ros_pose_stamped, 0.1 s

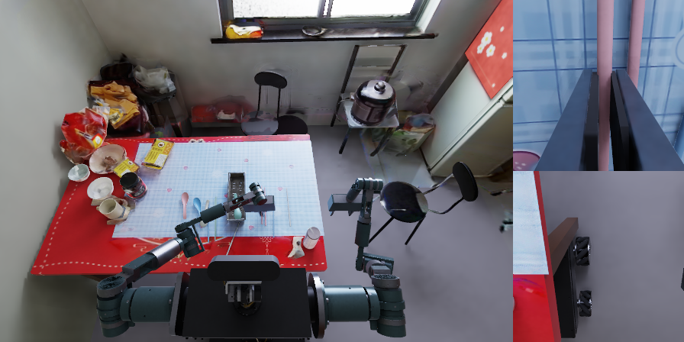R 427 -416 124, 1 2 -100, -1 -100 -2, 80. L 468 -38 32, -1 -10 -99, 0 -99 10, 4. Camera -90 -40 1320, 54 2 -84, 0 -100 -2
right_pose: {position: {x: 0.4271, y: -0.4155, z: 0.1242}, orientation: {x: -1.000, y: 0.005, z: -0.004, w: 0.008}}
right_gripper: {position: 0.0800}
left_pose: {position: {x: 0.4681, y: -0.0376, z: 0.0323}, orientation: {x: 0.999, y: -0.002, z: -0.004, w: 0.051}}
left_gripper: {position: 0.0045}

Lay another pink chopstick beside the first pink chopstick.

right_pose: {position: {x: 0.4271, y: -0.4155, z: 0.1242}, orientation: {x: -1.000, y: 0.006, z: -0.004, w: 0.008}}
left_pose: {position: {x: 0.4669, y: -0.0378, z: 0.0180}, orientation: {x: 0.999, y: -0.004, z: -0.005, w: 0.050}}
left_gripper: {position: 0.0022}
